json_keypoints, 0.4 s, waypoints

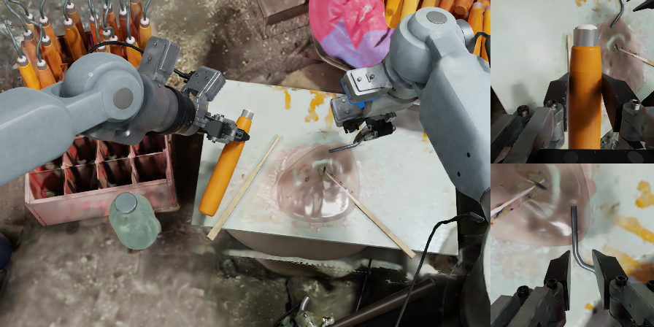R 658 -78 247, 6 17 -98, 87 47 13, 21. L 576 115 326, 33 -51 -79, -37 -85 39, 27. Camera 107 9 1203, 43 9 -90, 20 -98 0
{"right": {"points": [651.8, -98.7, 364.8, 640.9, -88.0, 244.0, 676.1, -68.7, 249.3]}, "left": {"points": [536.1, 175.5, 421.5, 567.6, 94.9, 335.2, 584.8, 134.3, 317.3]}}

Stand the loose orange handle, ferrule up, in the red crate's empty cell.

{"right": {"points": [651.5, -95.9, 331.4, 640.2, -85.3, 210.8, 674.5, -66.7, 215.6]}, "left": {"points": [536.0, 175.3, 421.5, 572.4, 105.9, 330.0, 579.8, 122.8, 322.3]}}
